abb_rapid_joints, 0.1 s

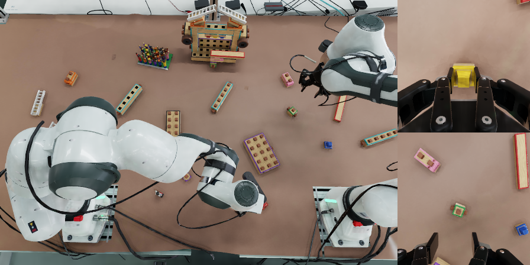R joints 17 -12 4 -144 1 132 50, 411 -368 205, 0 -1 -100, -50 -86 1, 51. L joints -61 35 -27 -117 28 145 -47, 8 -66 21, 0 0 -100, -87 -49 0, 31. Camera -49 58 1044, 33 1 -95, 1 -100 -1
T_ROB_R: MoveAbsJ [16.7,-12.1,3.8,-143.9,0.7,132.0,50.1], vmax, fine, tool0;
T_ROB_R: g_MoveTo 51.1;
T_ROB_L: MoveAbsJ [-60.8,34.8,-27.3,-116.8,27.8,145.2,-47.3], vmax, fine, tool0;
T_ROB_L: g_MoveTo 30.8;

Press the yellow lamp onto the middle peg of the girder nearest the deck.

T_ROB_R: g_MoveTo 51.0;
T_ROB_L: MoveAbsJ [-60.2,34.6,-27.7,-117.5,27.4,145.7,-46.9], vmax, fine, tool0;
T_ROB_L: g_MoveTo 0.0;
